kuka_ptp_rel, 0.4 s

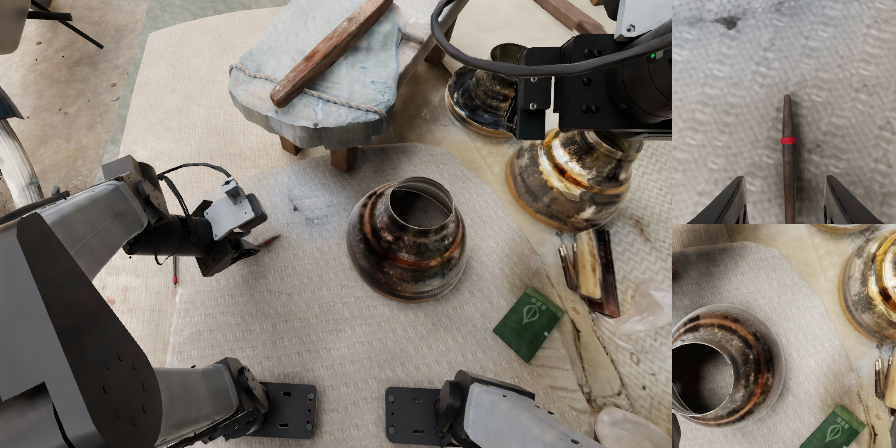R joints -13 77 100 -86 -6 -12, 270 -196 334, 46 -1 -89, 0 -100 1, 98. L joints 30 88 44 -44 34 87, 251 182 59, 30 -47 -83, -85 -52 -1, 37. Camera 36 6 579, 44 4 -90, 4 -100 -3

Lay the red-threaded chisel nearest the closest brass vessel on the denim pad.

L: PTP_REL {A1 -1.18, A2 1.62, A3 -1.35, A4 3.71, A5 -0.04, A6 -1.57}
L: GRIP(35.8)
